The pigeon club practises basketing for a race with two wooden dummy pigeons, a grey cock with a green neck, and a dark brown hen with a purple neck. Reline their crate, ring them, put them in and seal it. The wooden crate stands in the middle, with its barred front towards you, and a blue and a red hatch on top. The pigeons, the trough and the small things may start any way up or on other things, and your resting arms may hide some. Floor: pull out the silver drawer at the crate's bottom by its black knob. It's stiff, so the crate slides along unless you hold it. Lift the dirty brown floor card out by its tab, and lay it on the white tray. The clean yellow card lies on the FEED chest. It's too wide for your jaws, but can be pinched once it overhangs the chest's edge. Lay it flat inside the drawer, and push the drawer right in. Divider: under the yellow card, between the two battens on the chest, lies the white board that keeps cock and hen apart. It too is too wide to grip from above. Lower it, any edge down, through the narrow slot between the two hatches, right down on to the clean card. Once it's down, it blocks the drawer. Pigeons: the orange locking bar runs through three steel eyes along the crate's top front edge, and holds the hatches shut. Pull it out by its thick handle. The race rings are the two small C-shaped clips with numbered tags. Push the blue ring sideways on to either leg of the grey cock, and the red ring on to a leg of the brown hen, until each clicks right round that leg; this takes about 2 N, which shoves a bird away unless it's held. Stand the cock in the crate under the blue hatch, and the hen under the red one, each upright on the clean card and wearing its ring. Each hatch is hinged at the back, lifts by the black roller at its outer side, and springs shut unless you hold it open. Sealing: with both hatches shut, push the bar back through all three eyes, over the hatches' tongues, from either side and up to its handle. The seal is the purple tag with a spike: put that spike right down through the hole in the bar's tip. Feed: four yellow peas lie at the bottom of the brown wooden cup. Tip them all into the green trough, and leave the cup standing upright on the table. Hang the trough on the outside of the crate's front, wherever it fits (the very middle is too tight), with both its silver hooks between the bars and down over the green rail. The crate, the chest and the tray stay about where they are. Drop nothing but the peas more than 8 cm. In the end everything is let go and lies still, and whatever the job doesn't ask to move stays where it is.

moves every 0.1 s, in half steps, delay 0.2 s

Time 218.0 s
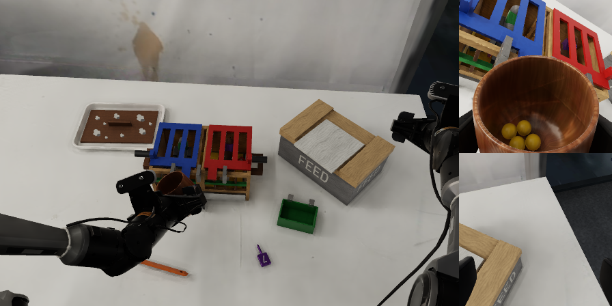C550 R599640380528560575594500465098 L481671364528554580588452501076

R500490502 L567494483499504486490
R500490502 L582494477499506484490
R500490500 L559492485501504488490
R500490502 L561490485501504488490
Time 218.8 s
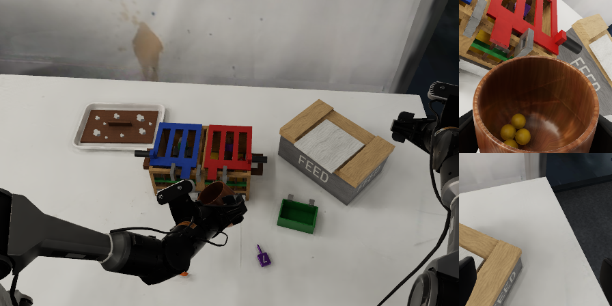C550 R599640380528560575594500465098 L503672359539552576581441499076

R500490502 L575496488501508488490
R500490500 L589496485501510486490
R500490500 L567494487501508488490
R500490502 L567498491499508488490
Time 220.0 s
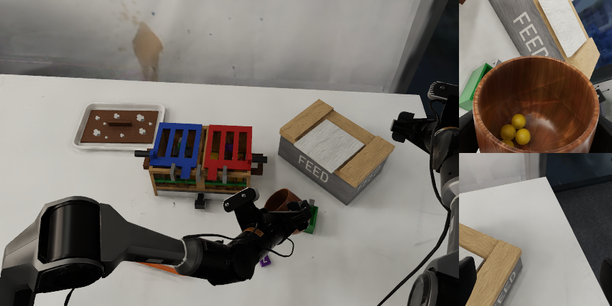C550 R599640380528560575594500465099 L537677358555546569568427494076

R500490502 L571504510501508490490
R500490500 L579504514499508490490
R500490500 L559502511499506492490
R500490502 L549500512502504494490
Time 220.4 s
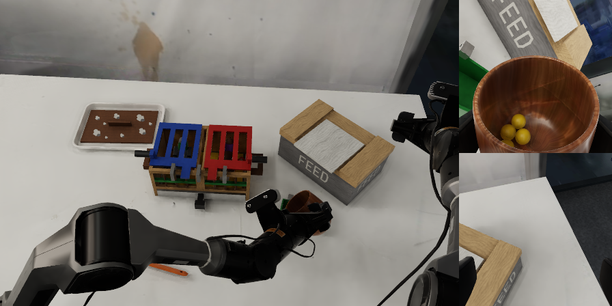C550 R599640380528560575594500465099 L548680359560544567565424493076

R500490502 L543498515502504494490
R500490500 L541498515502504496490
R500490500 L535496511
R500490502 L529494508502502496490
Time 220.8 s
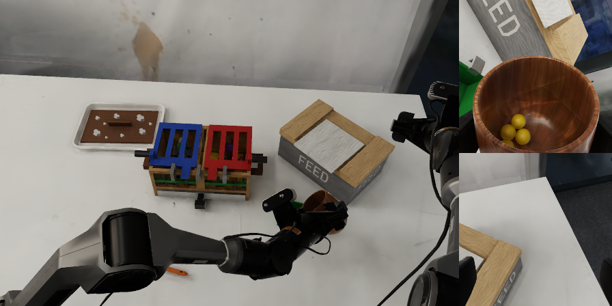C550 R599640380528560575594500465099 L556683361562543566562422492076

R500490502 L525492506
R500490500 L521492506
R500490500 L521490506
R500490502 L519490509502502498490
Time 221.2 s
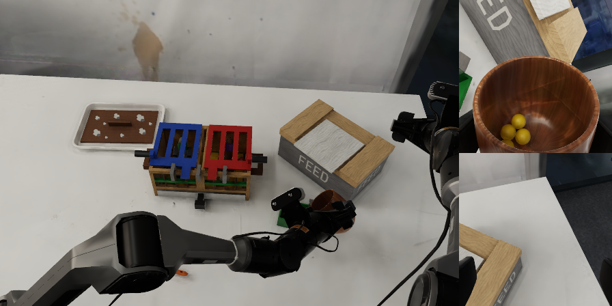C550 R599640380528560575594500465099 L560684362563542565561421492076

R500490502 L519492507
R500490502 L512490505
R500490500 L508488501
R500490500 L506486502
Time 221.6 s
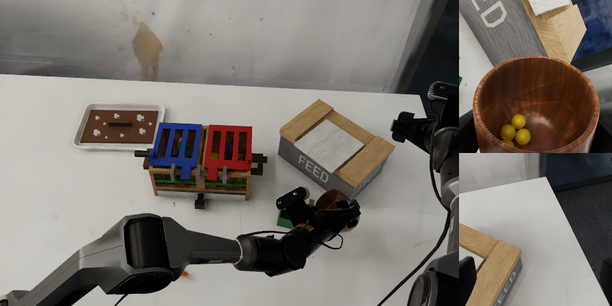C550 R599640380528560575594500465099 L562685363564542565561421491076

R500490502 L504484502
R500490502 L504486500
R500490500 L504486500
R500490500 L504486500
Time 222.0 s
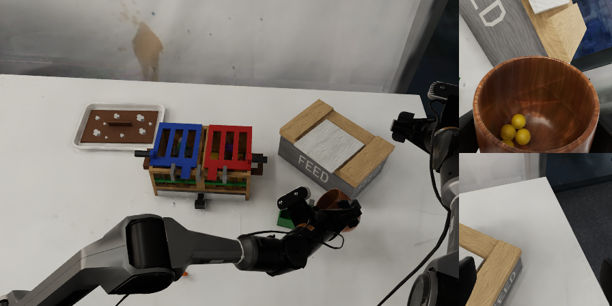C550 R599640380528560575594500465099 L563685363564542565561421491076

R500490502 L504486500
R500490502 L504486500
R500490500 L504486500
R500490500 L504486500
R500490502 L504486500
R500490502 L504486500
R500490500 L502488500
R500490500 L502490500
R500490502 L502490500
R500490502 L502490500
R500490500 L502490500
R500490500 L502492500
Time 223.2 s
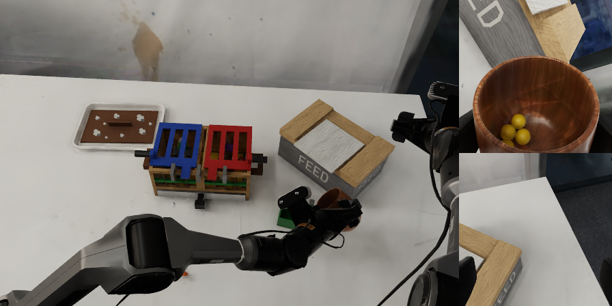C550 R599640380528560575594500465099 L563685363564542565561421491076

R500490502 L500492500
R500490502 L502492500
R500490502 L502492500
R500490500 L500492500
R500490502 L500492500
R500492500 L500494500
R500492500 L500494500
R500494500 L500492500
